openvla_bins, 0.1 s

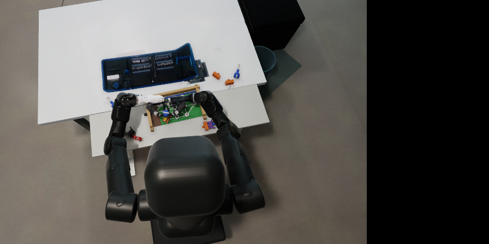R -84 -48 1153, -61 79 7, -78 -62 14, 35, tips -33 86 168, -36 142 179, -33 94 115, -52 95 113, -70 99 108. L -92 -46 1120, 59 75 31, 73 -65 20, 31, tips 3 88 164, 5 142 177, 14 99 112, 32 102 111, 50 107 111. Camera 1151, -1 -31 -95

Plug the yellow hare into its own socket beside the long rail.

131 125 126 129 129 128 122 128 128 128 128 128 128 128 128 128 128 128 128 128 128 128 128 128 128 128 128 128 0 128 128 128 128 128 128 128 128 128 128 128 128 128 128 128
